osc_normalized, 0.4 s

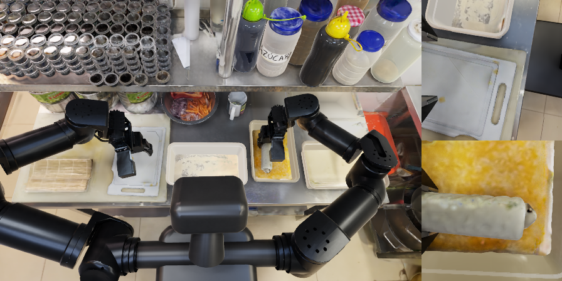R 425 -255 56, 0 0 -100, 3 100 0, 41. L 336 236 180, 1 -9 -100, -17 98 -9, 66. Camera -16 3 1067, 41 -2 -91, -1 -100 2

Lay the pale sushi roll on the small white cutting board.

[-0.004, 0.001, 0.231, 0.000, 0.000, 0.000, 0.28, 0.056, -0.613, 0.086, -0.278, -0.022, -0.059, -0.25]
